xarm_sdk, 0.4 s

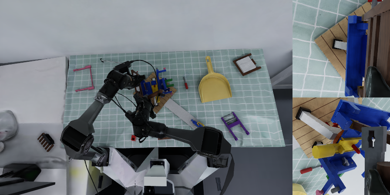R 263 45 204, 72 -7 -69, 59 59 55, 19. L 346 97 210, 30 -22 -93, 22 -93 29, 15. Camera 0 -11 1062, 30 6 -95, 1 -100 -6
right.set_servo_cartesian([262.9, 45.1, 204.0, 141.5, 27.5, 114.5])
right.set_gripper_position(165)
left.set_servo_cartesian([345.8, 96.9, 210.4, 162.6, -13.5, 17.3])
left.set_gripper_position(128)

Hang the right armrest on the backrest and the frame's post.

right.set_servo_cartesian([269.1, 47.6, 204.0, 141.3, 27.1, 114.5])
right.set_gripper_position(0)
left.set_servo_cartesian([345.7, 96.9, 210.3, 162.7, -13.4, 17.3])
left.set_gripper_position(0)
